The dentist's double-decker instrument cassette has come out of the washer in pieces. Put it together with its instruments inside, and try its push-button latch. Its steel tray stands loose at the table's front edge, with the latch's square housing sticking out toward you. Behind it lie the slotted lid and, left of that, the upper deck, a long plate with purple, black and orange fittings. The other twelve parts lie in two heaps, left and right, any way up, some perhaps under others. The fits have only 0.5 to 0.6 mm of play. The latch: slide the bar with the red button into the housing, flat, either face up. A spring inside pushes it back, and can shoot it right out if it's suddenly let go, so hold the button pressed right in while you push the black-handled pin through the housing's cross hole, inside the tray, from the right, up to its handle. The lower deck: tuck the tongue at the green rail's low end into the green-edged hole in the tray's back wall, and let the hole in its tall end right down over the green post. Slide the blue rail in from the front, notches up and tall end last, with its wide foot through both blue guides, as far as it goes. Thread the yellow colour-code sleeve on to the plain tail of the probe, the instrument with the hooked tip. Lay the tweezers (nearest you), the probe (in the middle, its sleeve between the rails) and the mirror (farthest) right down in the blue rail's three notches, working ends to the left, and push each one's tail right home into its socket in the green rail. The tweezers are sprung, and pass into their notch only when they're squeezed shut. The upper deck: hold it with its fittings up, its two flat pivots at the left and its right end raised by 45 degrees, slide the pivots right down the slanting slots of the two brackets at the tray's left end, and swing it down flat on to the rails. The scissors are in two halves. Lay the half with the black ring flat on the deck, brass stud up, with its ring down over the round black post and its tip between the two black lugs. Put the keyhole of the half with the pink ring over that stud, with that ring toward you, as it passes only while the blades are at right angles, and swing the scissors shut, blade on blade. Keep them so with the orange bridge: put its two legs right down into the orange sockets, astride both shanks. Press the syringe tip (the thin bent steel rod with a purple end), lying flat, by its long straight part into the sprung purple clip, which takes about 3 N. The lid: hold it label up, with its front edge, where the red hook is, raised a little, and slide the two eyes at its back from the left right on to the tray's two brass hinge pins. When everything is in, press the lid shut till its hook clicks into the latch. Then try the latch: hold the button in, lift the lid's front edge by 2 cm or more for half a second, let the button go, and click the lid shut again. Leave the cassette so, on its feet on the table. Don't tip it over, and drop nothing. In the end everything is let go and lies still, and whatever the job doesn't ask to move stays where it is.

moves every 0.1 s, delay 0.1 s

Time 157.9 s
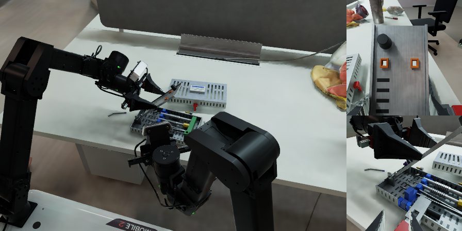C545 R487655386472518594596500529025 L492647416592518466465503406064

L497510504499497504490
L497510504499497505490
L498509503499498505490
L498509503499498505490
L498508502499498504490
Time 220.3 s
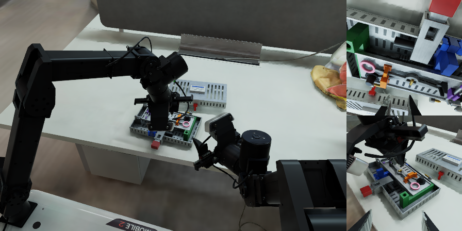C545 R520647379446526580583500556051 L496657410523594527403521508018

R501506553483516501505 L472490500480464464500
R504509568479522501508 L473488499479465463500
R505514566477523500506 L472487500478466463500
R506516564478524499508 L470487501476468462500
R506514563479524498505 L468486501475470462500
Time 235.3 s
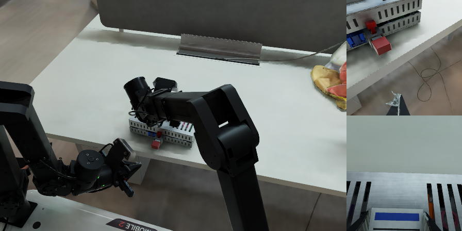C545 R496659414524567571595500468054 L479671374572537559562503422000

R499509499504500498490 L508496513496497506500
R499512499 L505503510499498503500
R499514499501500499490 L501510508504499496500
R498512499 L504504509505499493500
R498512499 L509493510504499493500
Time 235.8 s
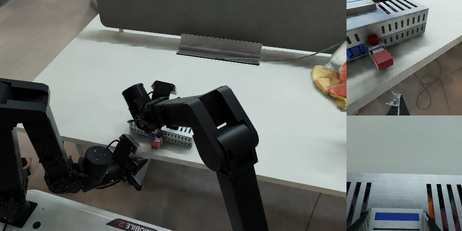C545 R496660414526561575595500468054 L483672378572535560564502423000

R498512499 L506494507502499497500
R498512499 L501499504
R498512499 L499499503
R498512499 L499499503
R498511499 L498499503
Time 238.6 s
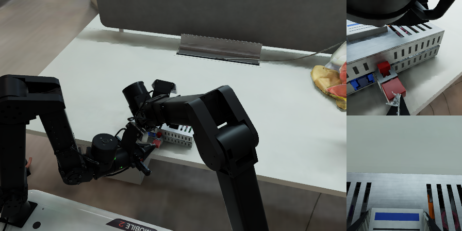C545 R496659414525563573595500468054 L488669388573530562565500424000

R499501499 L500503503
R499502499 L499503503
R499502499 L498502503
L498502503
L498502503
L498502503
L498502503
L498502503
L498502503
R499500499499500501490 L498502503
R499499499498500501490 L498502504
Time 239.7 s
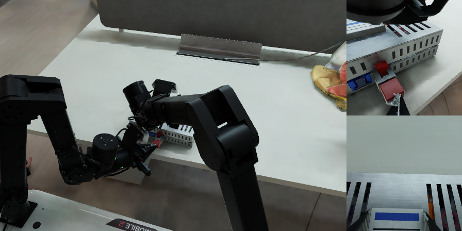C545 R496659414525564573595500468054 L488669388573530561564500423000

R500499499497500501490 L498502504
R500499499497500501490 L498502504
R499499499496500501490 L497502503
R499498499496501501490 L497501503
R500497500495501501490 L497501504
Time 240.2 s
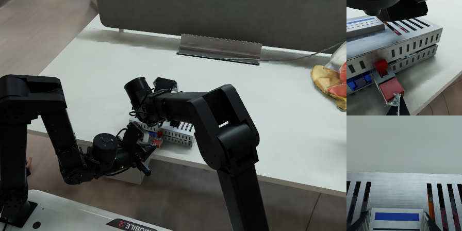C545 R496659414523568570595500468054 L489669388574530561564500423000

R500496501495500502490 L497502504
R501495501493500502490 L497502503
R501494502492500502490 L497501504500497501500
R501493503492500503490 L497501504500497501500
R501493504492501502490 L497502504500497501500
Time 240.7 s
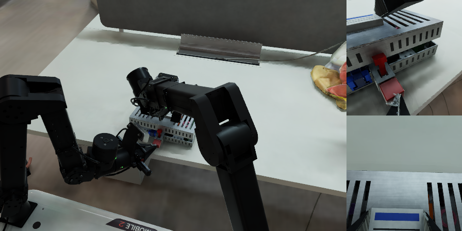C545 R497658415520577561595500468054 L489669388574530561563500423000

R501493504492501502490 L497502503
R501494504492500502490 L497501503
R501495502496500502490 L497501503500497501500
R500497501 L497502503500497501500
R500498501 L497502503
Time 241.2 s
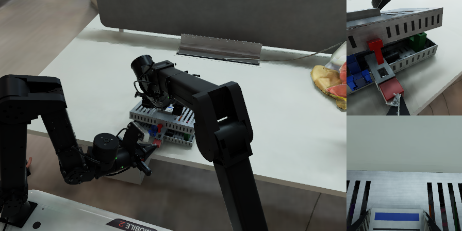C545 R497656417517584551595500468054 L489669389574530561564500423000

R500498501 L497501503
R500497501 L497501503
R500497501 L497502503
R500498501 L497502503
R500498501 L497501503
R500498501 L497501503
R500498501 L497502503
R500498501 L496502503
L497501503
L497501503
L497501503
L497501503
L497502503
L497502503
L495501501
L494501498
L493501494
L494501489
R499500499504500498490 L495499481
R499502498507500497490 L495498477
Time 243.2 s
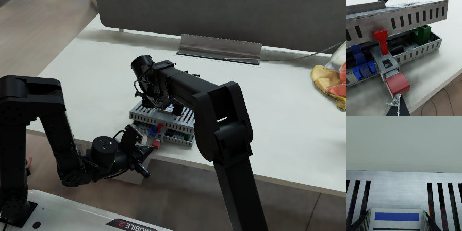C545 R497656416517584552595500468054 L486671387570532564567502426000

R499501499507500497490 L498496481499501497500
R499502499507500497490 L501496489499501497500
R499502498509500497490 L502496494499502498500
R499503498510500496490 L502497494499502498500
R500503498510499496490 L502498494499503498500
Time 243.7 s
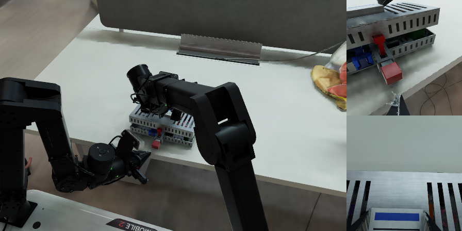C545 R496658415521577561595500467054 L484670383569531565568502427000

R500503499509499497490 L502499494
R499502499508499497490 L503499494499503499500
R499502499508500497490 L503499495
R500503499508500497490 L502499497
R500505499506499497490
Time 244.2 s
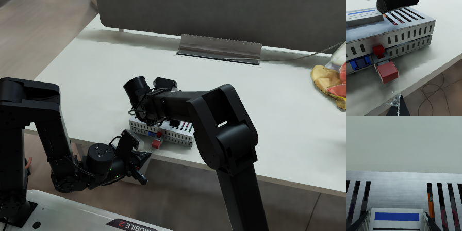C545 R496660414524567570594500467054 L485670382571531564567501425000

R500506499504499498490
R500507499
R500510499
R499512498501499500490
R499513498
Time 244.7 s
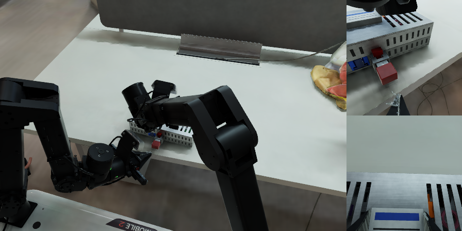C545 R496660414526562574594499467054 L485670382571531563566500425000

R499512498
R499513498
R499513498497499501490
R499512498497499501490
R499512498497499501490
R499513498497499501490
R499512498497499501490
R499511498
R499511498
R499511498
R499511498
R499511498
R499511498
R499511498
R499511498
R499511498
R500505499496499502490
R500499500495499503490
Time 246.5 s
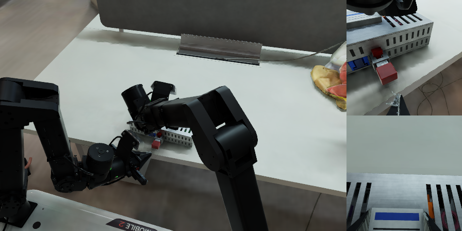C545 R496660414527560575594499467054 L485670382571531563566500425000

R500500499495499503490
R499502498497499502490
R500502499498500501514 L488494497496500507514
R500501499498500501511 L477488495492500515513
R497499491500499500509 L469490493491500515523
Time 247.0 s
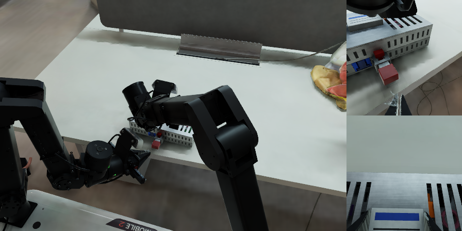C545 R496660414525563573594501467059 L483666381571534562566501425007

R496497482502499498500 L464498492492500515515
R499485474502499498500 L465497492494500512522
R505476471 L467492492495500510515
R513467471 L478498495496500507508
R516468470501501497500 L490503498498500505500
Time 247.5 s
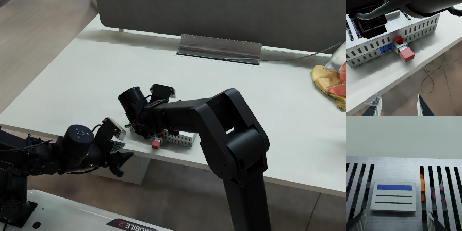C545 R495655404523563574595502468064 L469660378564550558565504424039

R511481480500501497500 L498503500
R507493492
R504500498
R504499499 L501499501
R504499499
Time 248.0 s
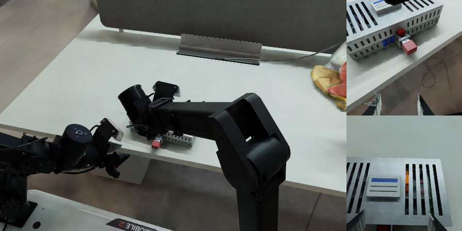C545 R498649398524562574595502468064 L467661377563553557565505424039

R504499499
R503499500
R502499500
hold
hold
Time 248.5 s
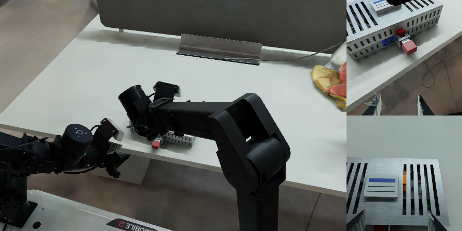C545 R498649398525562574594500467064 L467661377563553557565505424039

hold
hold
hold
hold
hold
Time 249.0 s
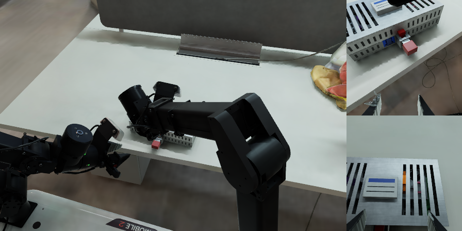C545 R499649398526562574595500467064 L467661377563553557565505424039

hold
hold
hold
hold
hold
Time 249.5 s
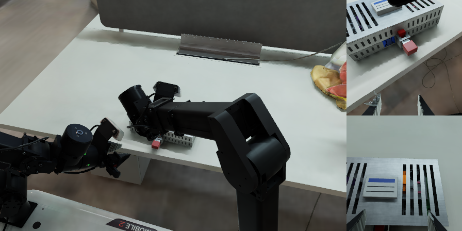C545 R499649398526562574595500467064 L467661377563553558565505424039

hold
hold
hold
hold
hold
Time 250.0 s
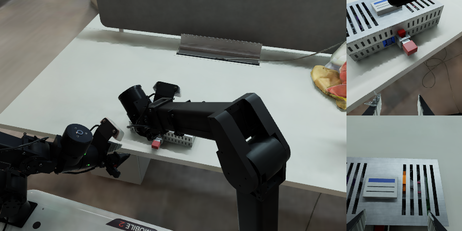C545 R499649398526562574595500467064 L467661377563553558565505424039

done
